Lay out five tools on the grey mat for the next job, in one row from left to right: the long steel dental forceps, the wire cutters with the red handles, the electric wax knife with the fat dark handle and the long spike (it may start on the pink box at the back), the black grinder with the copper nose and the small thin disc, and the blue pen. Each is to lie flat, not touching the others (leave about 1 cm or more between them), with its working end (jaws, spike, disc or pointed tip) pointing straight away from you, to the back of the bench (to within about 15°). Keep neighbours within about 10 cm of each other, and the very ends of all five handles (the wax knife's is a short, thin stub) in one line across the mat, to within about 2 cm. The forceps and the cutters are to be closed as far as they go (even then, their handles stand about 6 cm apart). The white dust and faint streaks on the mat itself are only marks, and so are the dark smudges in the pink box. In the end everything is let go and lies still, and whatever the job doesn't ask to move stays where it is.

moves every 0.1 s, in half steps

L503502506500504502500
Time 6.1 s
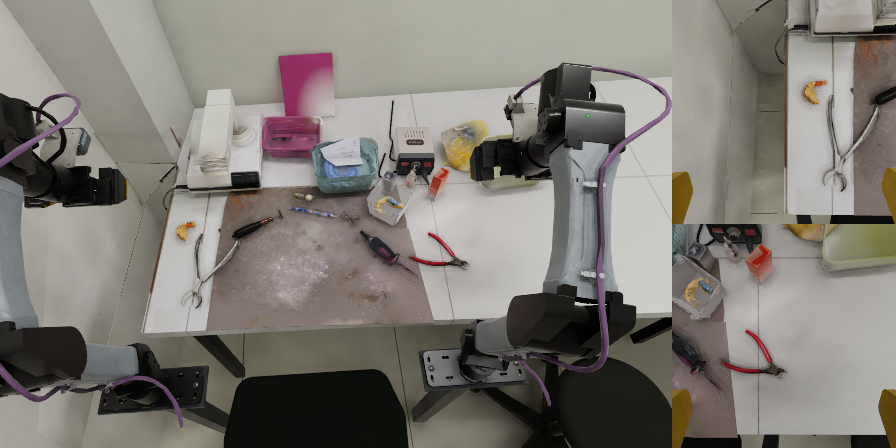C557 R575646373499589546600500503093 L388646363496588547600501506093

R500500500500496498500 L506506511502508502500
R496516501495484495500 L529528525499522504485
R492532501492472489500 L552550541497536507485
R486576500480452479500 L583580554492552510476
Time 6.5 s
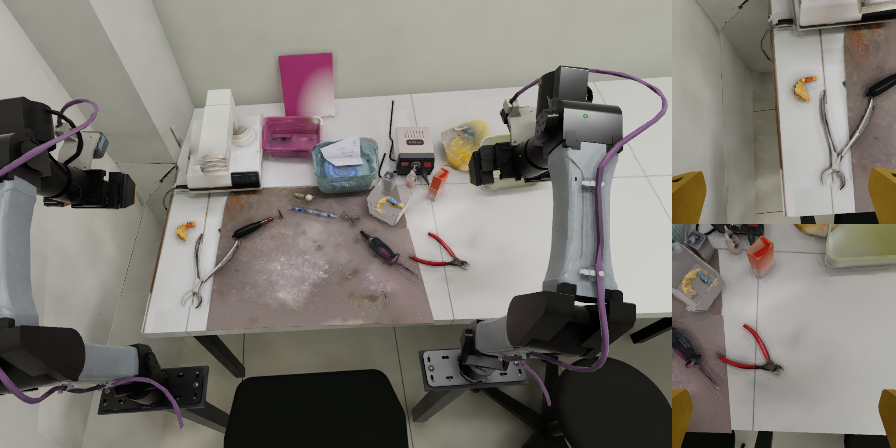C557 R575649372498590543600498510093 L394652365501590544600502494075

R480608504471438473500 L594598562490560512483
R473634509465426464500 L601608567488566514477
R474648513466422457500 L604608569489568516484
R474654513469420451500 L604608569491568520492
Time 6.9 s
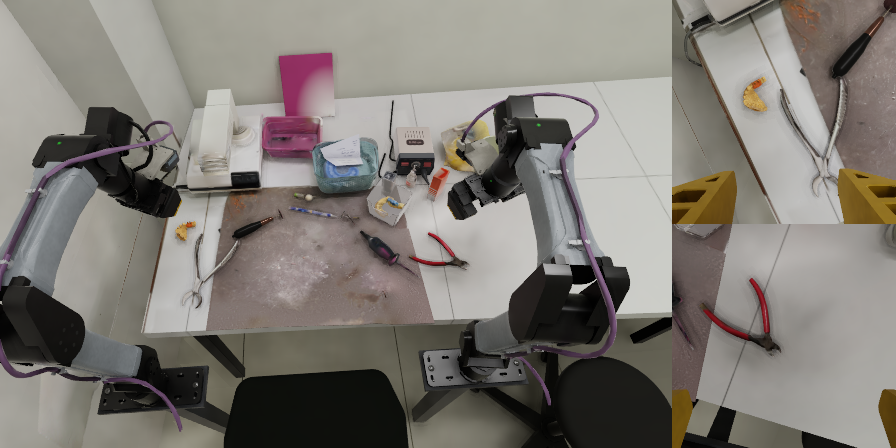C557 R569669371498597524591492541093 L409668372509594533593503464048

R476654514474420446500 L605610566493570519500
R475642509479428449500 L603612563494568521500
R476632502481434453500 L602614561494568521500
R483596497487452464500 L597606554494562521500
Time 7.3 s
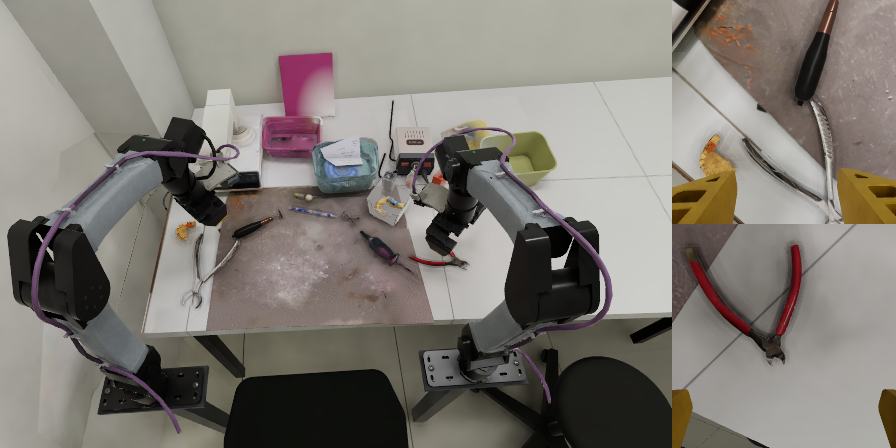C557 R562695369513599509564485575093 L428688380510597520573507432047

R493564495491466473500 L590594551495558519500
R502530500497482482500 L567556547502542512500
R508512501498490488500 L548528540505528507500
R508506499497494492500 L523506528507516503500
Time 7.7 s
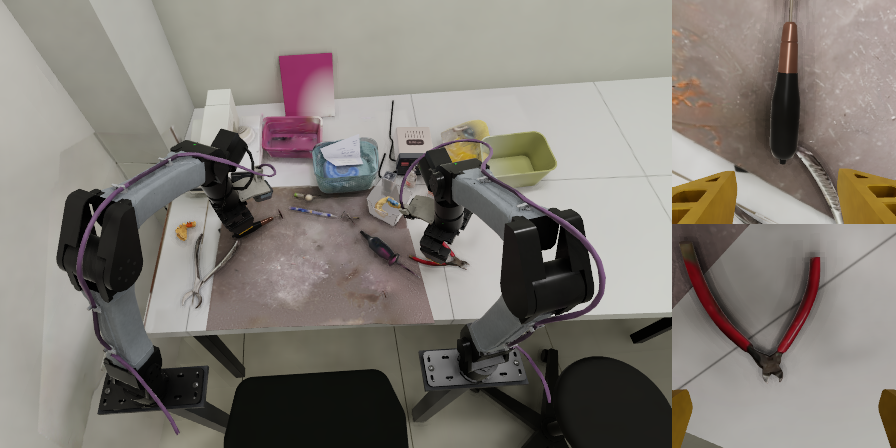C557 R560702370520598510553481583093 L440703385506599513554507416047

R509506494495496493500 L512496520506510501500
R508506490495496493500 L509494515504506501500
R508506490493498493500 L506494511
R506506491493498495500 L506494509
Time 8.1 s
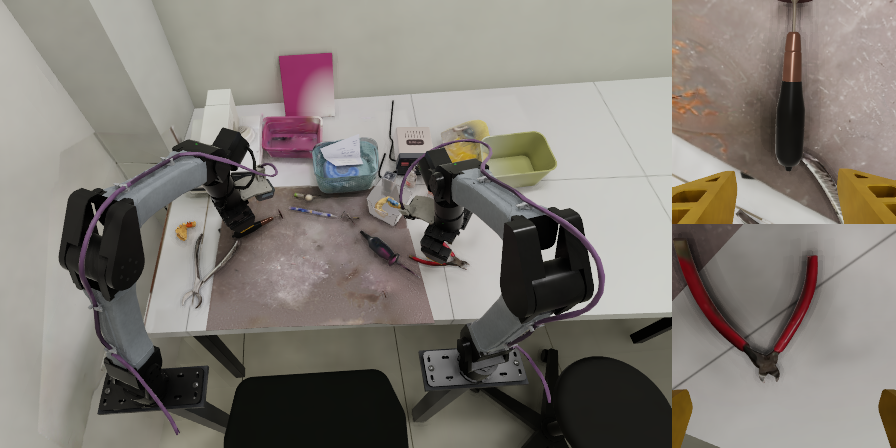C557 R561702370521597510552480583093 L440703386507599514552508415047

R504504491495498495500 L506496509
R503500491 L505498507
R503498491 L504500501
R501500492
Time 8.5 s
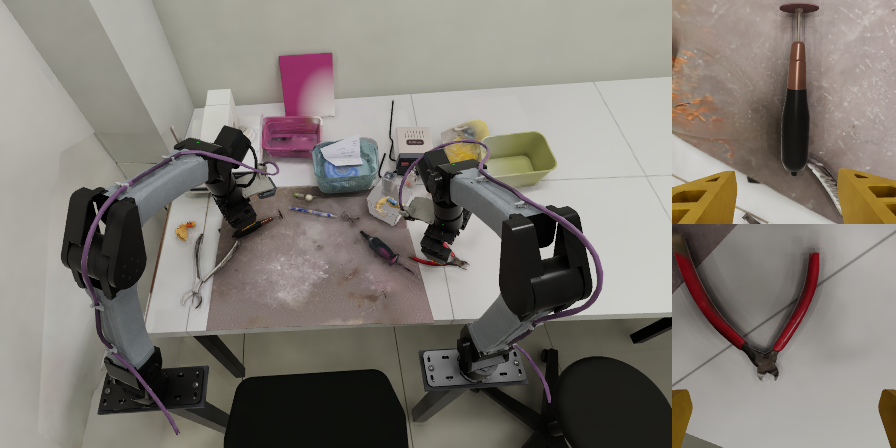C557 R561703370523597509551480584093 L441702388507599515551510415047

R501500492
R501500494
R501500496
hold
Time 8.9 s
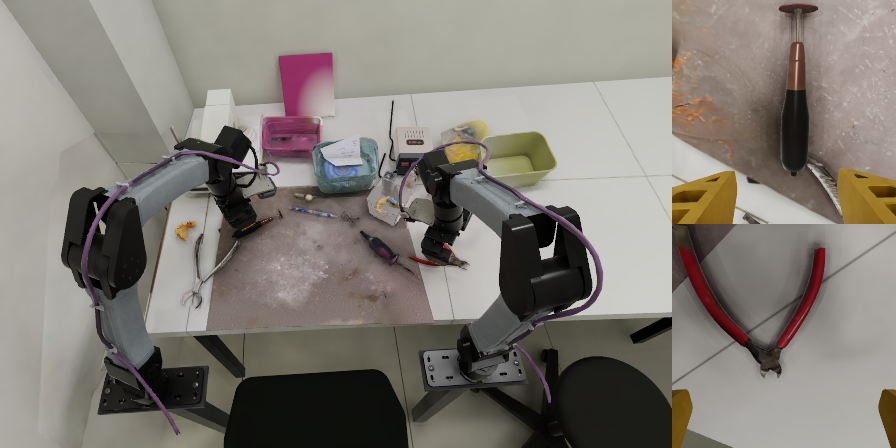C557 R561703369523597508550481584093 L441702388506599515551510414047

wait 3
L500506500
L500514502498502500500
L500542500491502504500
L499566496483502507500
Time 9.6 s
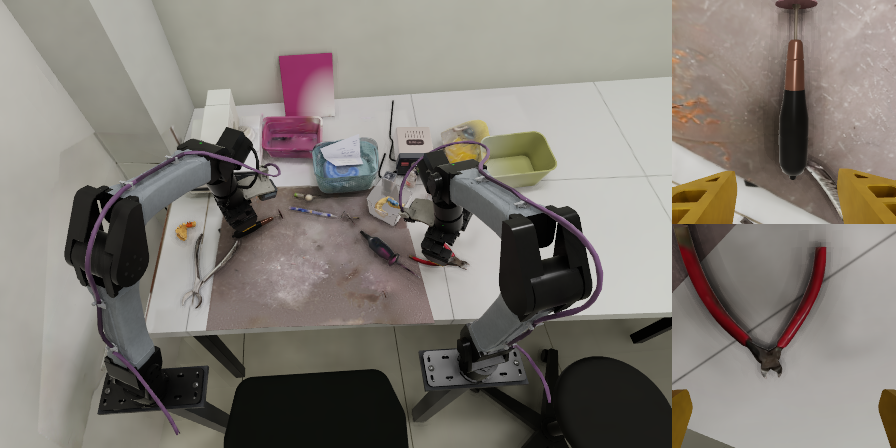C557 R561703369523597508550481584093 L441706387505599512550508414047

L499578496481502507500
L499574496483502507500
L502554500489502504500
L503538504492500503500
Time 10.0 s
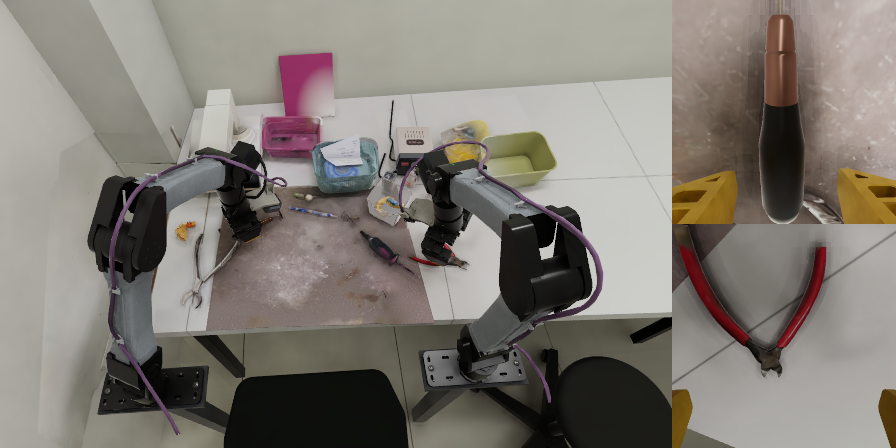C557 R561703369523597508550481584093 L441717386501600502550501413047

L503528506494500503500
L503526506
L502522500
L500516498496500501500
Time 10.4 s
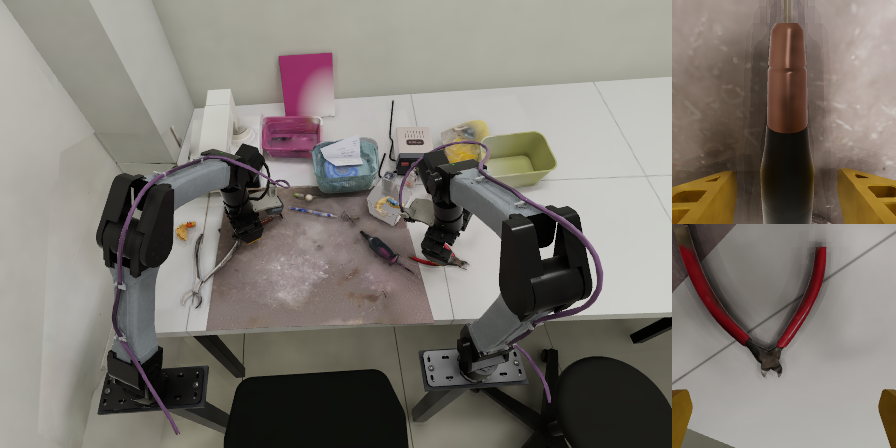C557 R561703369523597508550481584093 L441721387500600500550500413047

L500510498
L500510498
L499506496
L500504498
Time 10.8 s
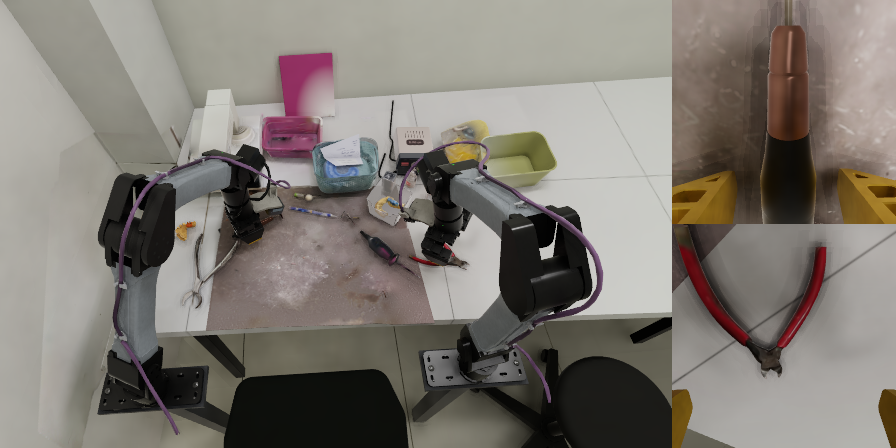C557 R561703369523597508550481584093 L441722387500600499550499413047

L500504498500500500460
L500504498500500500460
L499504496498500500482
L499504496498500500484
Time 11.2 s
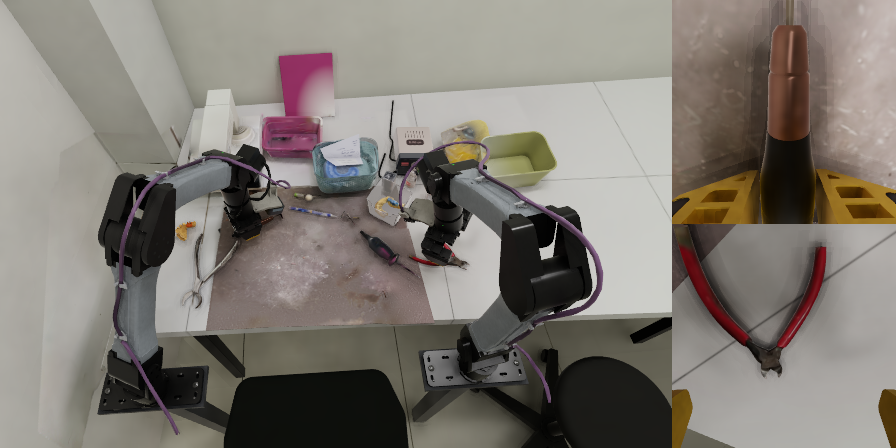C557 R561703369523597508550481584093 L441722388500600500549500413024

L499504496498500500484
L499504496498500500484
L499496496500500500490
L499488496502500500490
L499460496509500496490
L499430496517500493490
L499402496523496490490
L502374502530490486490
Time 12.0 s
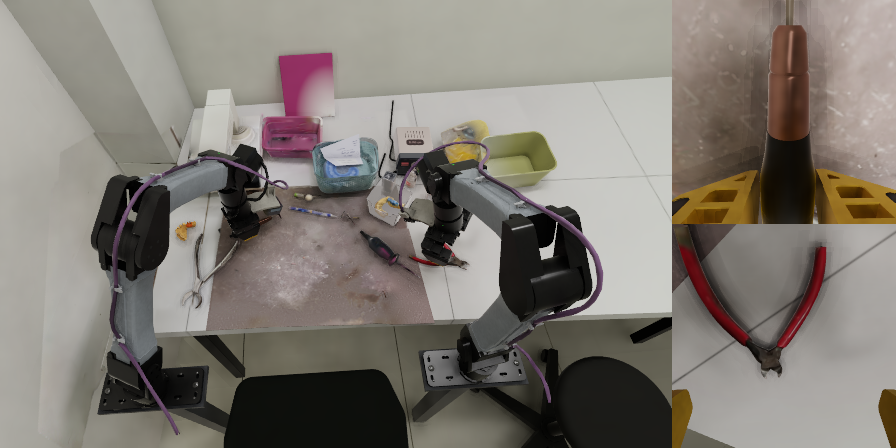C557 R561703369523597508550481584093 L441717386501600503550502413024

L523384492526470487490
L537410471515452491490
L574448438501432492490
L600468413490418492490
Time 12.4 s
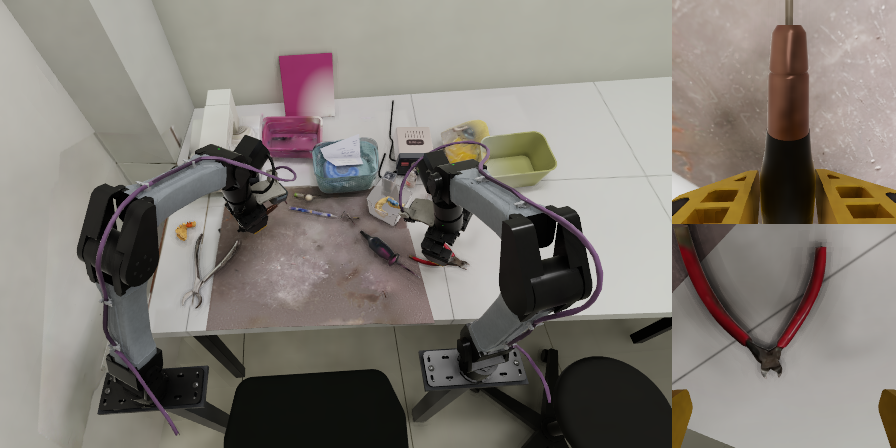C557 R561703369523597508550481584093 L450707383504599510565505424024

L618470400488408490490
L624468401490402488490
L625468406491396485490
L629468416493394483490
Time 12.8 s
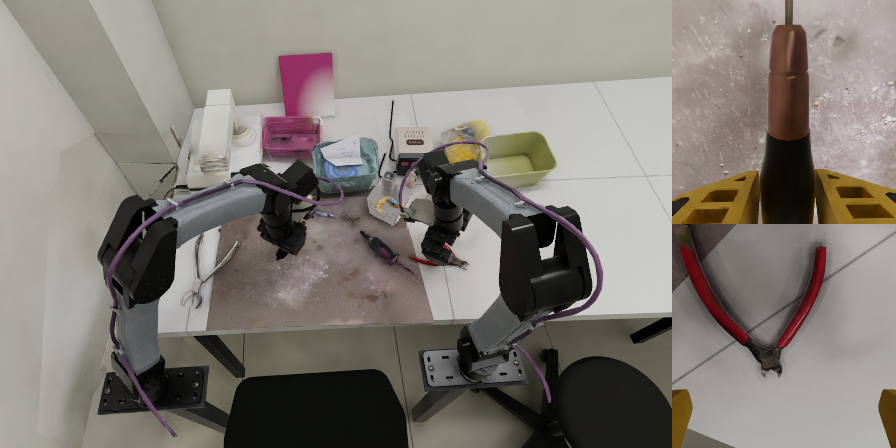C557 R561703369523597508550481584093 L472706366505600507588499453024

L632474418493396481490
L633480415491400481490
L616488422491416485490
L602494433492432487490
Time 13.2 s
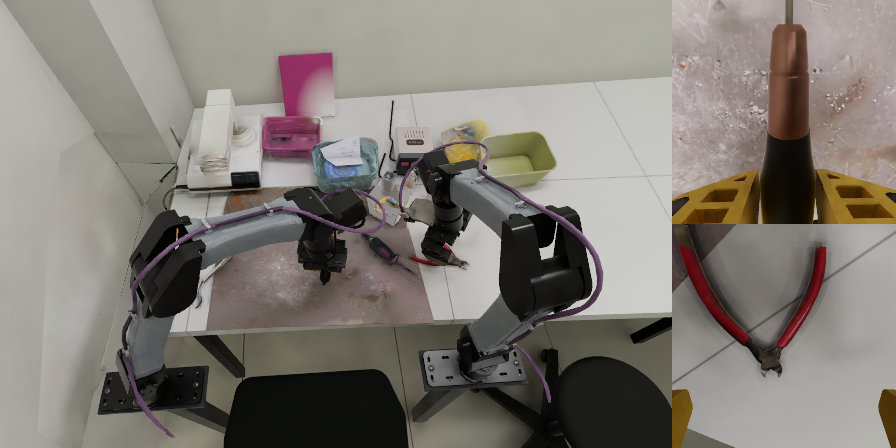C557 R561703369523597508550481584093 L494706352509599507599492489024

L563518456491452496490
L534542476489468504490
L513554492490478510490
L504552501490484510490
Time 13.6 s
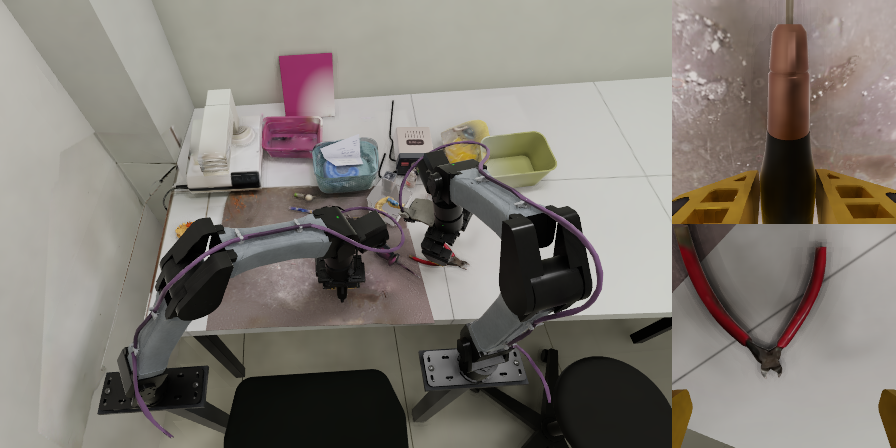C557 R561703369523597508550481584093 L500717347503600503600497503024

L503532504493490507490
L505512505496492503490
L507494505498492498490
L505488503500494498490
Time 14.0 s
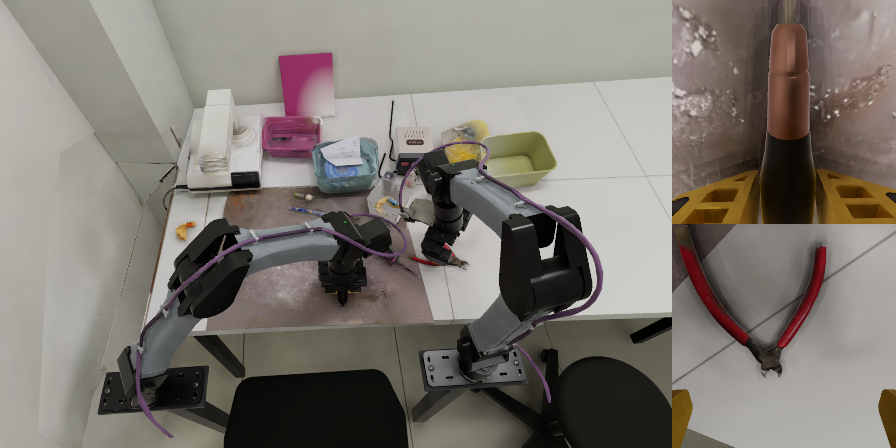C557 R561703369523597508550481584093 L500722347500600501600500504024

L503488504500494498490
L502488502500494498490
L501488504500494498490
L501488504498494498490
L501488504
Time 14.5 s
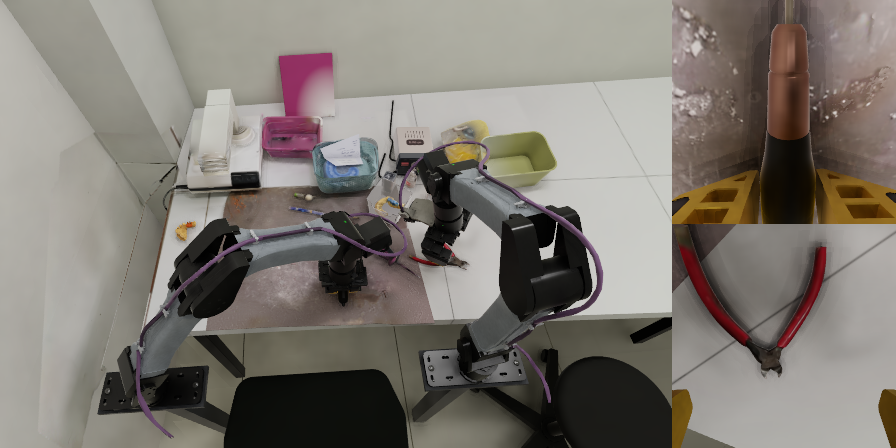C557 R561703369523597508550481584093 L500721347500600501600500505024

L502490500
L498494498
L493496497
L494498499
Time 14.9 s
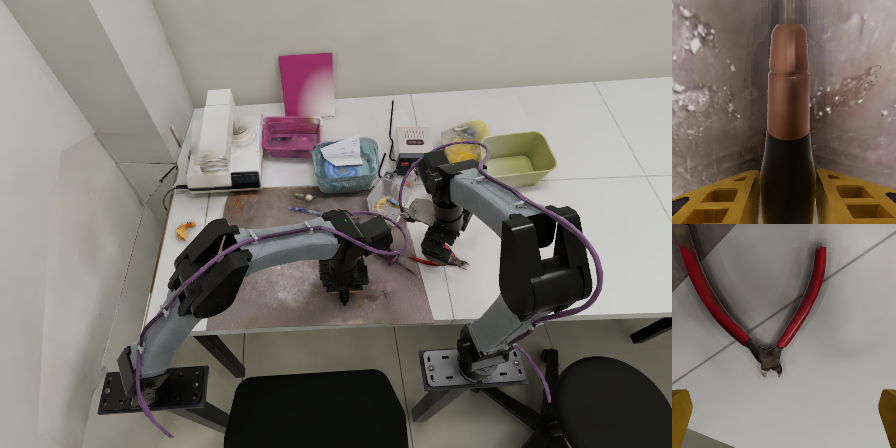C557 R561703369523597508550481584093 L501720347500600500600500506024

L496498501
hold
hold
hold
hold
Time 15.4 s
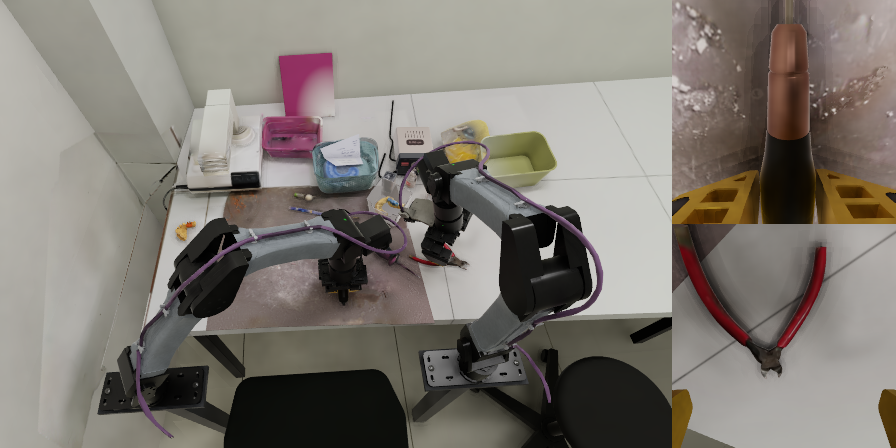C557 R561703369523597508550481584093 L500720347500600500600500507024

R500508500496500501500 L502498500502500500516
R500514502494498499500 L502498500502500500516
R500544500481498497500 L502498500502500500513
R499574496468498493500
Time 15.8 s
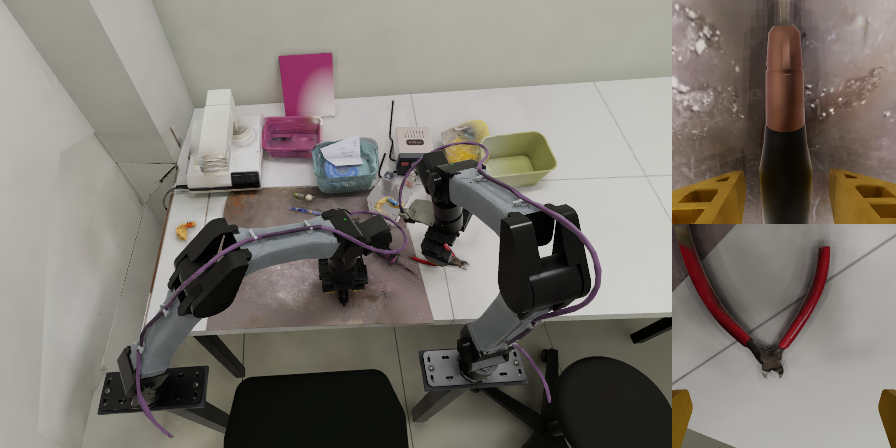C557 R561706368524597504550484585093 L501720347500600500600500507038

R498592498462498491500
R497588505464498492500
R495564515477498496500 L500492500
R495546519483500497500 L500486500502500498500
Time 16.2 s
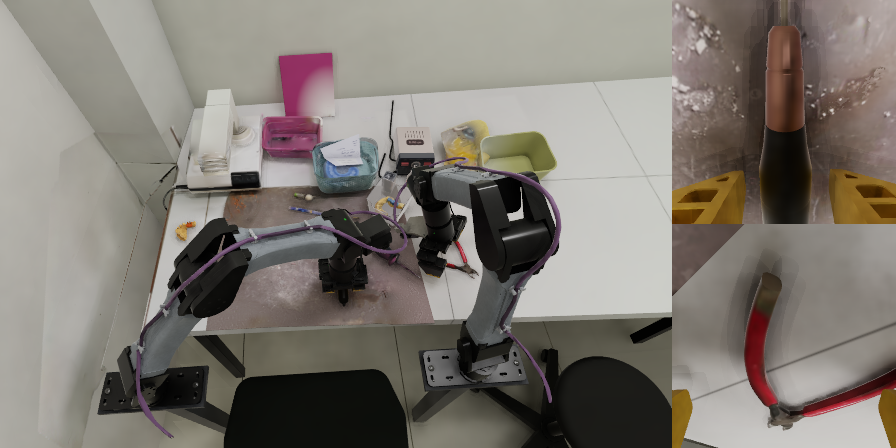C557 R562719366529594485549499587093 L501720347500600500600500507038

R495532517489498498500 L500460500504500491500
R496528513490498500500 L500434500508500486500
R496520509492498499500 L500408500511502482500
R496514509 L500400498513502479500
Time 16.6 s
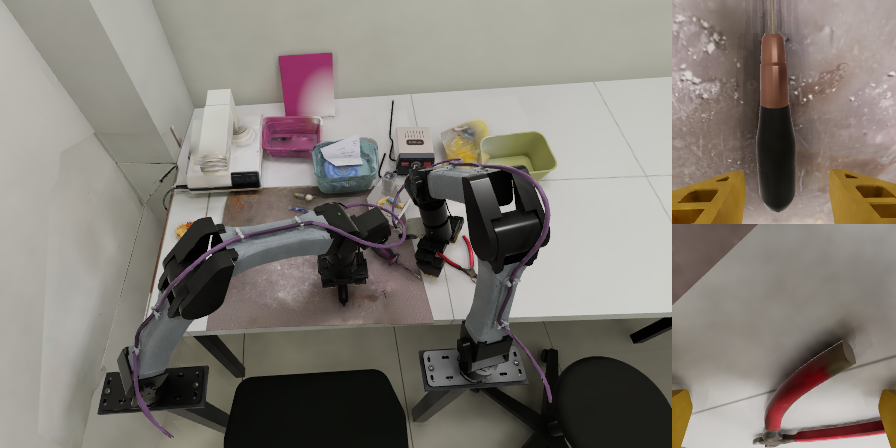C557 R562721367530594482549501587093 L502714347505600503600494507038

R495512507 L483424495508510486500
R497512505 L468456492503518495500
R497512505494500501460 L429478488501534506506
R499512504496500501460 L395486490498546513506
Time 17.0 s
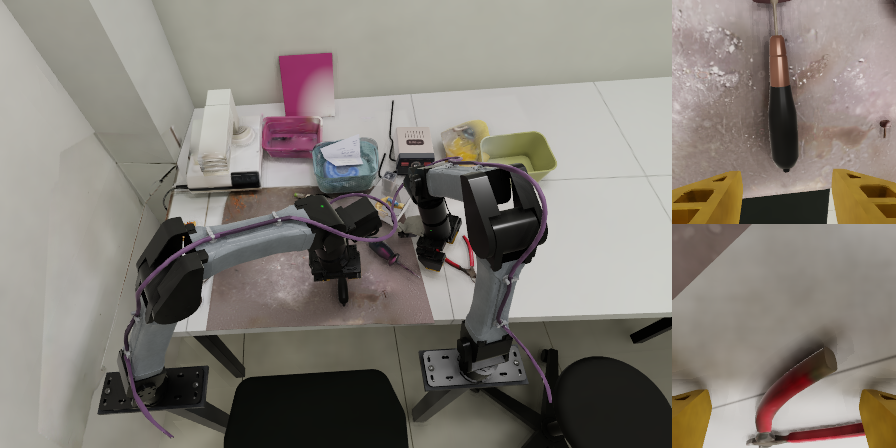C557 R562721369531594483549500587063 L497703347510599506599490499043

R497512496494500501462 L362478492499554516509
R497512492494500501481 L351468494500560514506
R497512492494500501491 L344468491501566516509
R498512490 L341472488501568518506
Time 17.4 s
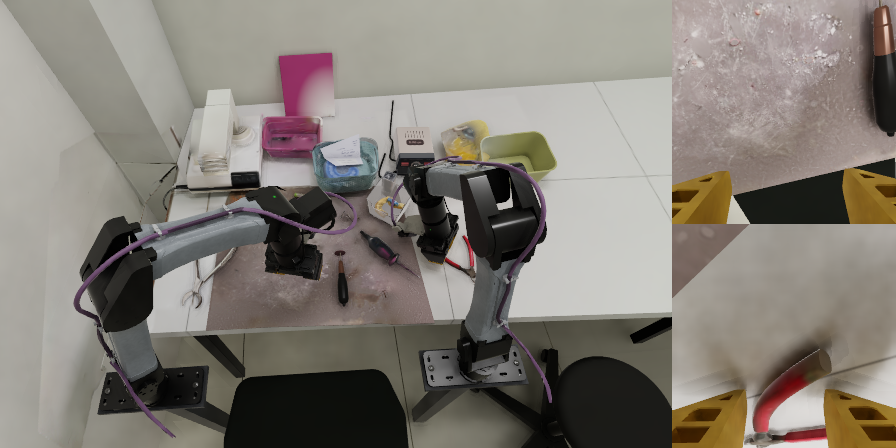C557 R562721369531593483549500587035 L477699347505600504598496480053

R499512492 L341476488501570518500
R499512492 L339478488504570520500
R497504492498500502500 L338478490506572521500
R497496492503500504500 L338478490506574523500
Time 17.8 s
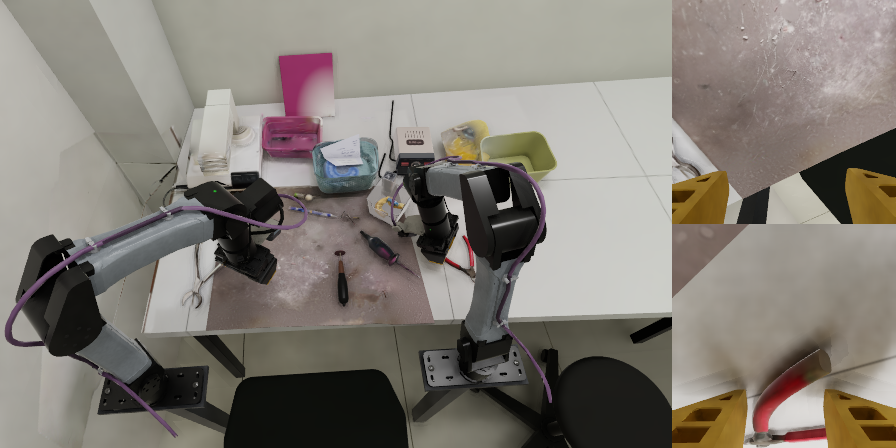C557 R562721369531593482549500587035 L450693346500600505587502451056

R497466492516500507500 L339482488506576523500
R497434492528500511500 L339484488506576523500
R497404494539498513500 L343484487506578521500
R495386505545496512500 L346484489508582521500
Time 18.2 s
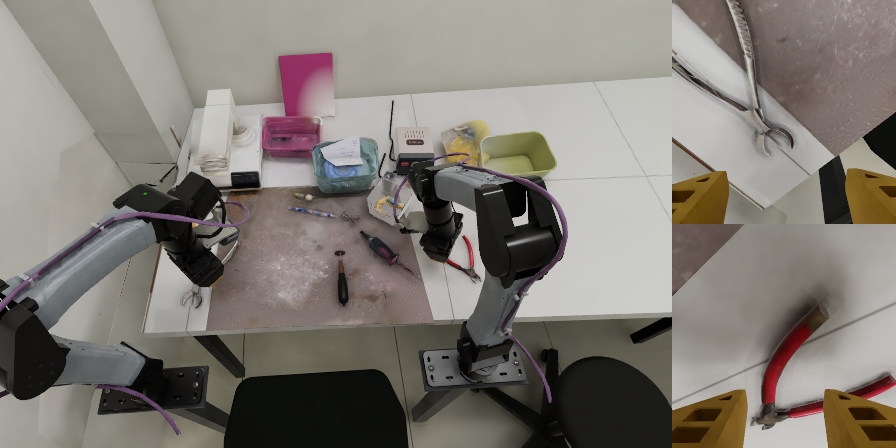C557 R561715368528596491549494587035 L428689346496599511572510432056

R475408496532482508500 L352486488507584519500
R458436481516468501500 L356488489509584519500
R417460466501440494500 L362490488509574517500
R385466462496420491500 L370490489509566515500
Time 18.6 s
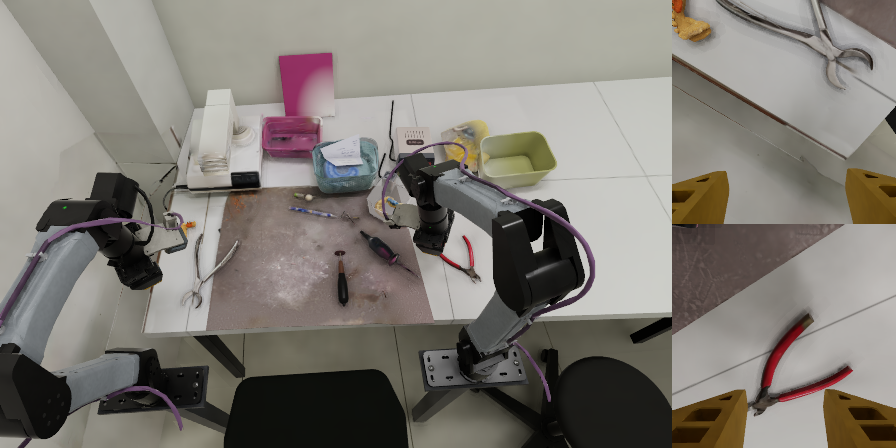C557 R551704368523597509530484594035 L398684345491598520550522416056

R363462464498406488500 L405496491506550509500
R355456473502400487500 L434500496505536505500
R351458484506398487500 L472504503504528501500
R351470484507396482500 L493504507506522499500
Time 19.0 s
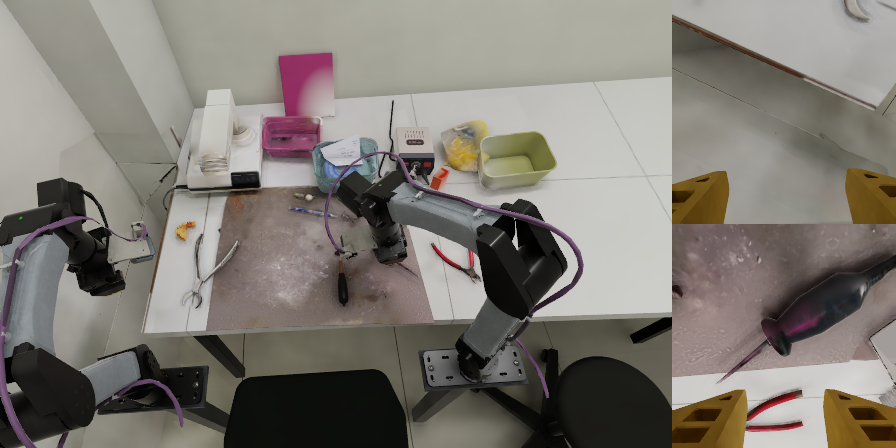C557 R527700363518597519482485597035 L386683342490597520540522411056

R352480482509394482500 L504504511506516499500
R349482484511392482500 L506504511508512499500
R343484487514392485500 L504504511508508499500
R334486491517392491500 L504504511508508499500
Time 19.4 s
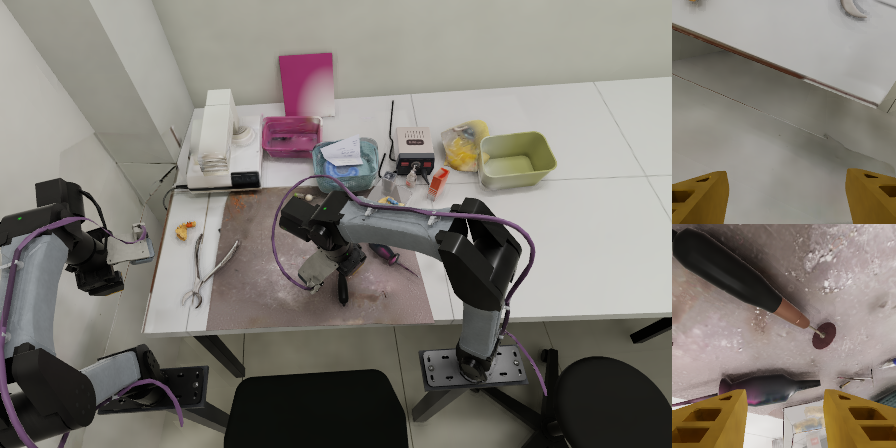C557 R498700356511595528426489566035 L386683343491597521536523409056

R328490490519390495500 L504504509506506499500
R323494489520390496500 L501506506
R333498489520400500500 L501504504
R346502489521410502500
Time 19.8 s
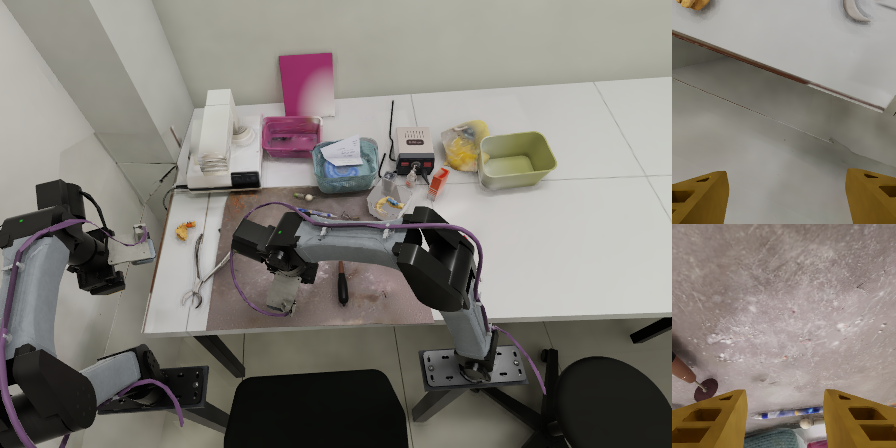C557 R472703351496594534402489517035 L386684343492597523534525409056

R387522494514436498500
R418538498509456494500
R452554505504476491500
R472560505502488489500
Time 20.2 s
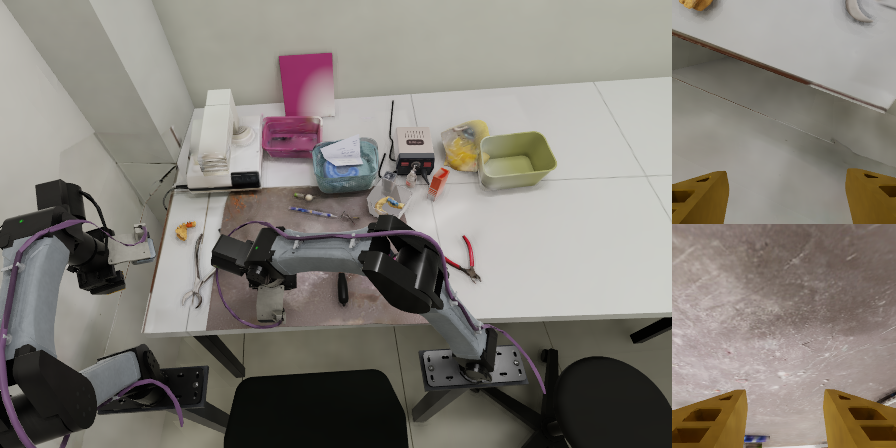C557 R462713350495594534400496495035 L386684344492597524534525409056

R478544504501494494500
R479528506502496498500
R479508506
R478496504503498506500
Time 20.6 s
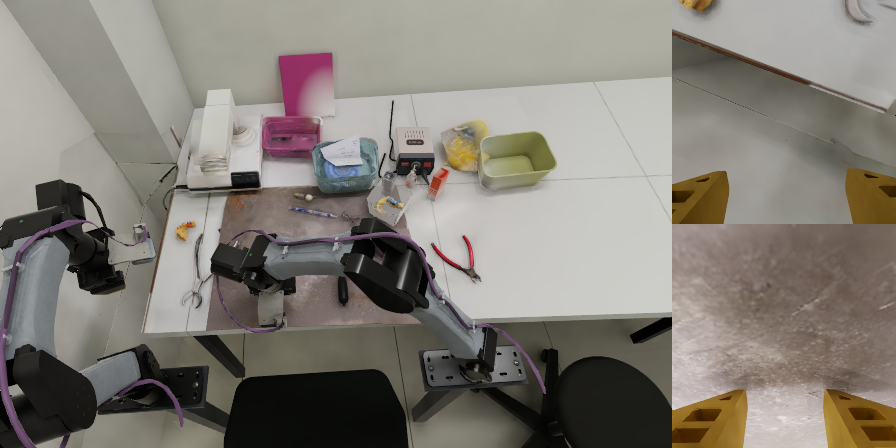C557 R462720350499595532400501493035 L386684344492597524534525409056

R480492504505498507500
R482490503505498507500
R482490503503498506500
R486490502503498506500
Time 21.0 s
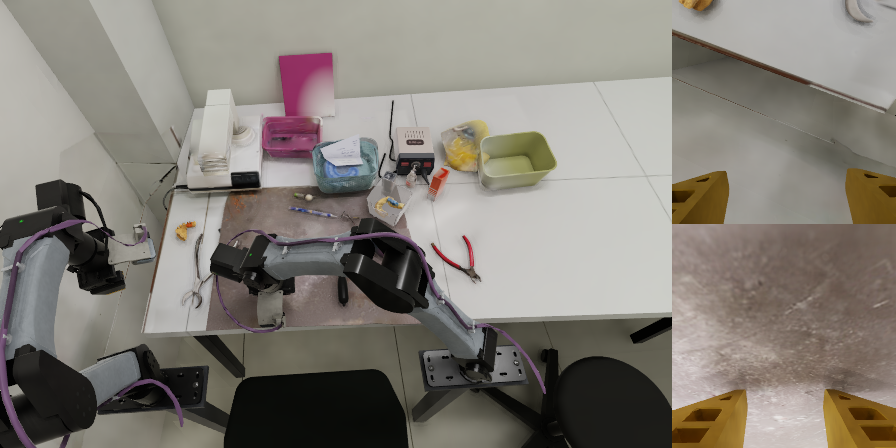C557 R461720350498595533400500493035 L386684344492597524534525409056

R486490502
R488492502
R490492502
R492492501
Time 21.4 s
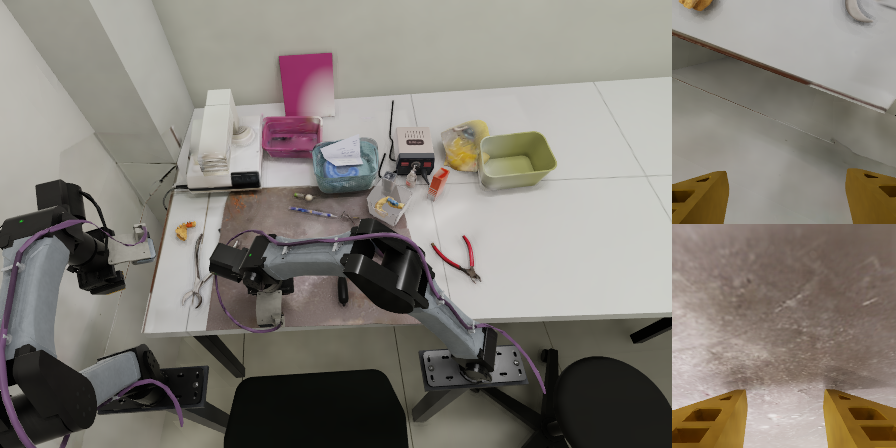C557 R460720350497594533400499492035 L386684344492597524534525409056

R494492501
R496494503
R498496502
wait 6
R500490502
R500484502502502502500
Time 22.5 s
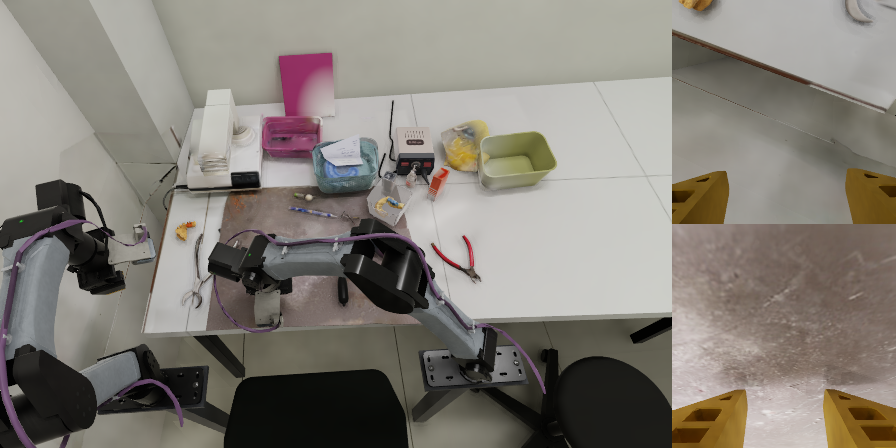C557 R459719351496594533400498492035 L386684344492597524534525409056

R500456502503502508500
R504432499506502513500
R506410501507504517500
R510394500508508521500
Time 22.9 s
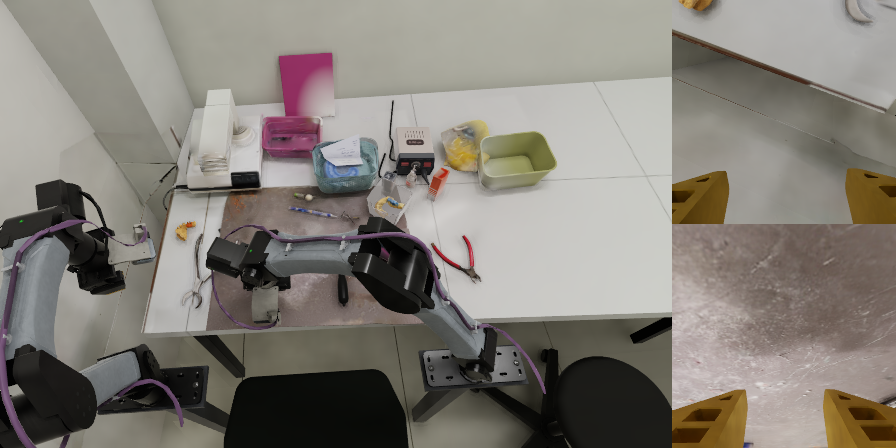C557 R457712351490593536401492492035 L386684344492597524534525409056

R541420501503528516505
R571456499497550509505
R620490503490580502522
R656502507486604499519
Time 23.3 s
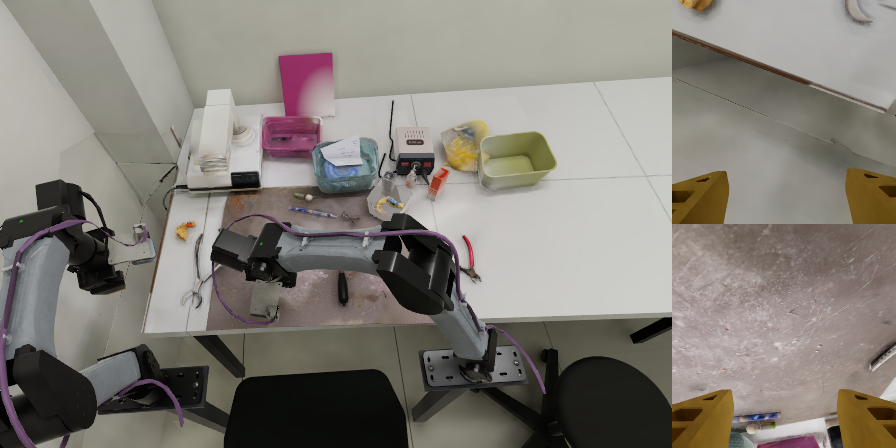C557 R464705351492592537402486513054 L386684344492597524534525409056

R683496514484620501529
R695486524487632504520
R699484523487636508524
R696488516488636510515
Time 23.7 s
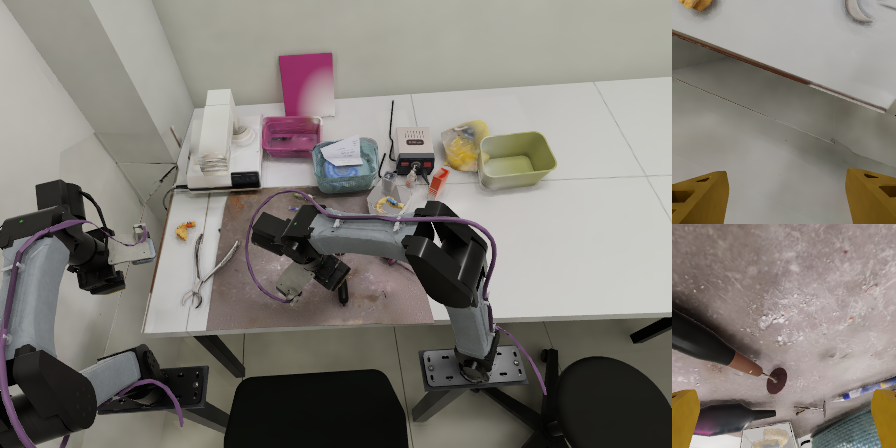C557 R491704356511594531427486567089 L386684344492597524534525409056

R692494506488634512507
R687498501486634513500
R684498497488632514500
R682498496491632516500
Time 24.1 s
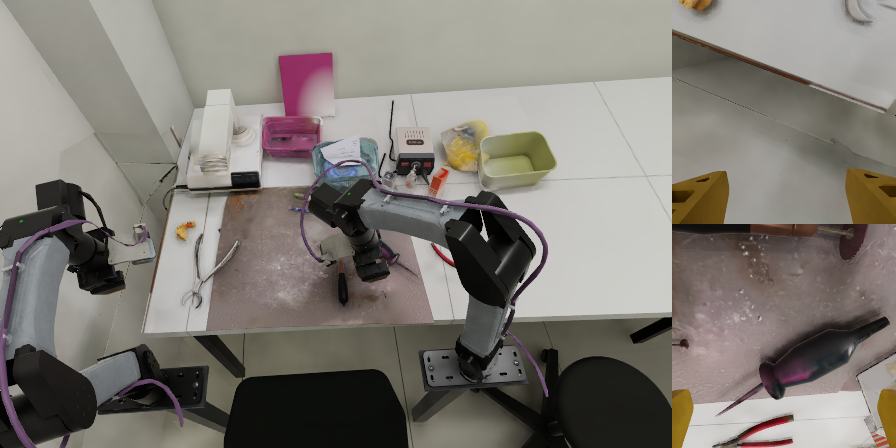C557 R516704361520596520477485596092 L386684344492597524534525409056

R679500492493630518500
R675500491495630517500
R671502492497628517500
R667504490499626516500
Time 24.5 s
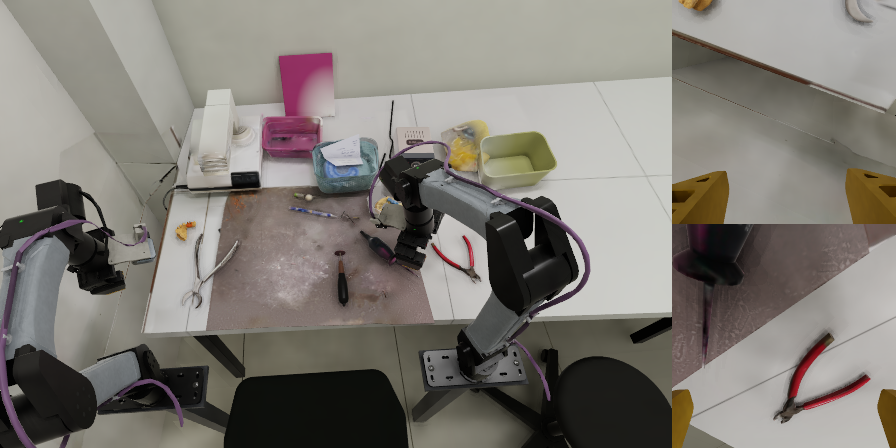C557 R549703367521598506551484585092 L386684344492597524534525409056

R650504485499614516500
R631504483500600514500
R586502479500570512500
R551502479500548510500
